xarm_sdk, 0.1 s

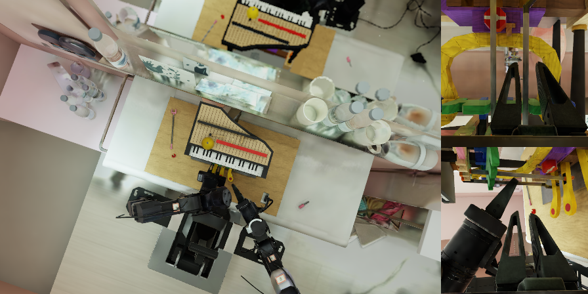R 260 -43 213, 62 75 -22, -3 -25 -97, 8. L 317 59 201, 78 7 -62, -10 100 -1, 16. Camera 329 46 1296, 6 2 -100, 36 -93 0
right.set_servo_cartesian([259.6, -42.7, 213.2, -102.8, -7.6, -38.0])
right.set_gripper_position(70)
left.set_servo_cartesian([317.3, 59.4, 200.6, -178.7, 51.8, -173.5])
left.set_gripper_position(133)

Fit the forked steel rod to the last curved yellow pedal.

right.set_servo_cartesian([259.8, -42.8, 213.2, -102.8, -7.6, -38.0])
right.set_gripper_position(65)
left.set_servo_cartesian([302.2, 58.7, 211.0, -177.2, 51.4, -171.9])
left.set_gripper_position(136)
